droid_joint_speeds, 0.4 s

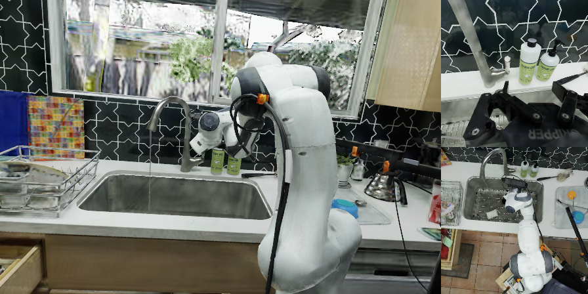R joints -12 16 -26 -108 -94 169 -71, 628 -433 170, 51 -71 -48, -81 -58 0, 88. Camera -127 486 473, 60 -77 -24, -77 -63 10

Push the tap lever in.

[0.00, 0.00, 0.00, 0.00, 0.00, 0.00, 0.00, 0.00]
